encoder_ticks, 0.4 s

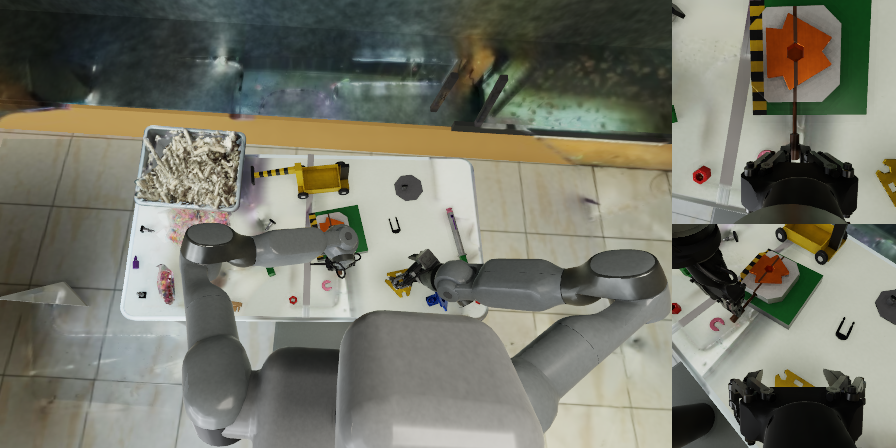R joints 28 37 -114 115 86 -13 20, 356 -154 128, 27 31 -91, 75 -67 0, 89. L joints 2 -68 76 -82 -149 5 -63, 361 31 46, 0 1 -100, 25 -97 -1, 14. Camera 70 47 1388, 32 0 -95, 5 -100 1
2363,2465,754,3355,3030,1895,2275,89,2071,1278,2913,1119,354,2104,1334,14

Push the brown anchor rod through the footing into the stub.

2363,2465,754,3355,3030,1895,2275,89,2083,1278,2879,1149,369,2139,1325,0
